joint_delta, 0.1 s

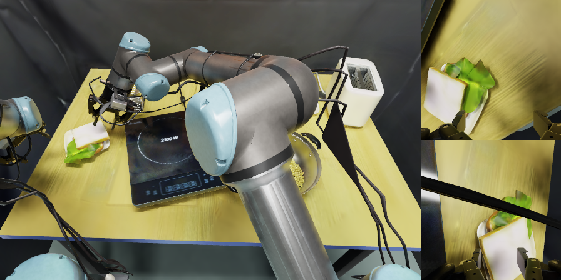R joints 125 -41 64 -123 -61 25, 518 386 90, -15 48 -86, -19 84 50, 51. L joints 116 -86 128 -142 -110 -27, 396 547 101, 30 -23 -93, -72 58 -38, 87. Camera -110 28 723, 67 1 -74, 2 -100 1

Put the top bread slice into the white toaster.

R504559394639508368501
